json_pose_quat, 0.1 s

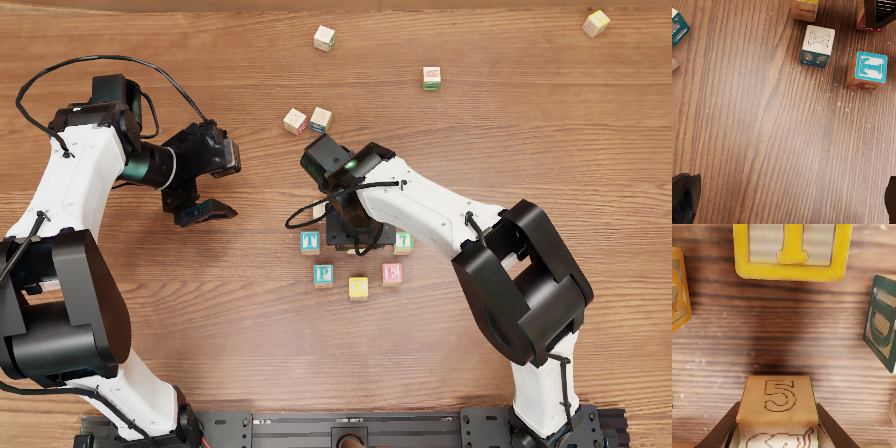R 293 -8 28, -1 0 -100, 1 -100 0, 30. L 352 190 122, 11 -63 -77, -98 -18 1, 84. Camera 16 33 895, 33 -1 -94, -1 -100 1
{"right": {"position": [0.293, -0.008, 0.028], "rotation": [0.002, -1.000, -0.004, 0.004], "gripper": 0.030}, "left": {"position": [0.352, 0.190, 0.122], "rotation": [0.222, 0.723, -0.601, 0.258], "gripper": 0.084}}

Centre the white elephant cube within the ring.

{"right": {"position": [0.291, -0.008, 0.025], "rotation": [-0.001, -1.000, -0.004, 0.007], "gripper": 0.044}, "left": {"rotation": [0.221, 0.723, -0.601, 0.259], "gripper": 0.085}}
